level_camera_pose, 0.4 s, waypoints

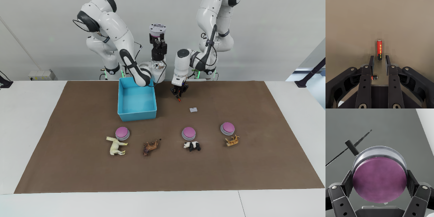R -17 409 783, 0 -100 0, -54 0 84, 79. L 132 861 734, 2 100 -6, -93 -1 -37, 26. Camera 891, 2 81 58, 100 -2 0
R496602446500400500446500584079 L533715433502600494407499463026

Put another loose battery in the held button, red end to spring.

R496602446501400500445500584039 L533719433503600492407500463026
